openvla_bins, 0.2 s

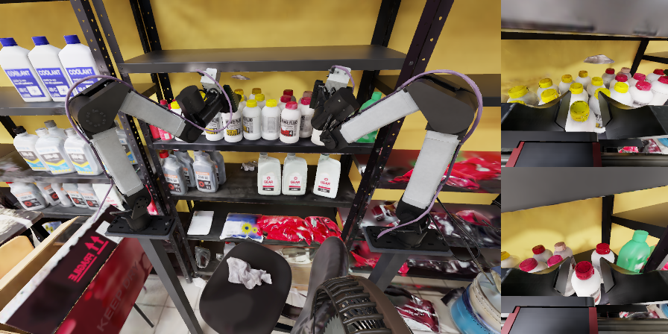R 283 -245 761, 41 -72 56, 91 32 -26, 63. L -69 -270 810, 47 -75 46, 86 28 -43, 58. Camera 443, -3 -81 -59

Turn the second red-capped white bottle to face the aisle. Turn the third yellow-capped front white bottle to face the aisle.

128 129 129 128 128 128 187 129 129 128 128 129 129 167
